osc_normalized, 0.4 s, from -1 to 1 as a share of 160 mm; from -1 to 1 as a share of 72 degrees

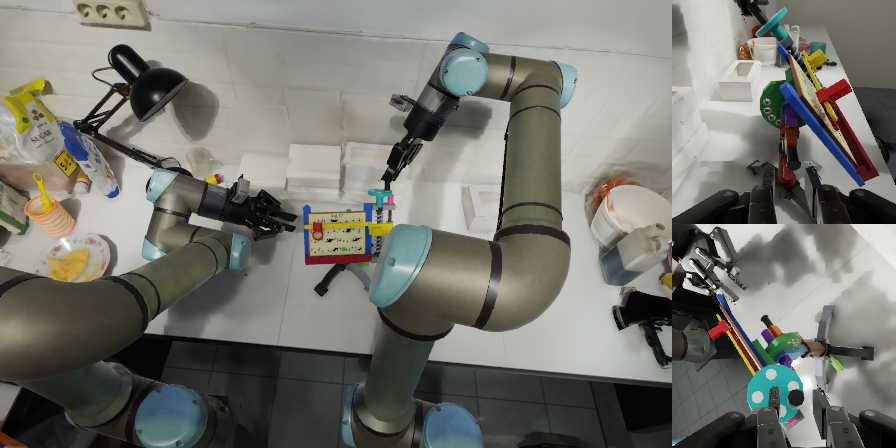R 518 -142 353, -38 40 -83, 71 -45 -54, 29. L 444 93 241, 9 -86 -50, -100 -10 -1, 27. Camera -96 -38 1053, 56 2 -83, 6 -100 2

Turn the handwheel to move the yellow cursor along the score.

[-0.009, 0.012, -0.025, 0.000, 0.000, 0.000, 0.34, 0.000, 0.000, 0.000, 0.000, 0.000, 0.000, 0.38]
